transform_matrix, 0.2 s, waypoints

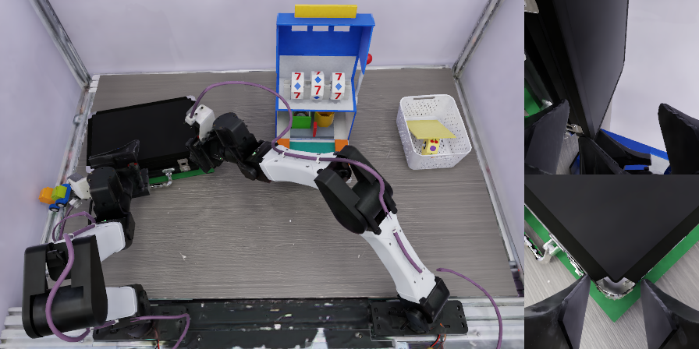R 413 192 78, 50 76 -42, 83 -55 -1, 47. L 365 333 122, 91 18 -37, 36 7 93, 84. Camera -168 15 970, 49 1 -87, -1 -100 -2
right matrix: 0.241 0.833 0.498 0.413 0.347 -0.553 0.757 0.192 0.906 -0.009 -0.422 0.078; gripper: 0.047
left matrix: -0.192 0.362 0.912 0.365 0.981 0.067 0.180 0.333 0.004 0.930 -0.368 0.122; gripper: 0.084

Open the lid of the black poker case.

right matrix: 0.217 0.834 0.507 0.419 0.322 -0.552 0.769 0.197 0.922 -0.004 -0.388 0.102; gripper: 0.041
left matrix: -0.192 0.361 0.913 0.365 0.981 0.067 0.180 0.333 0.004 0.930 -0.367 0.122; gripper: 0.085
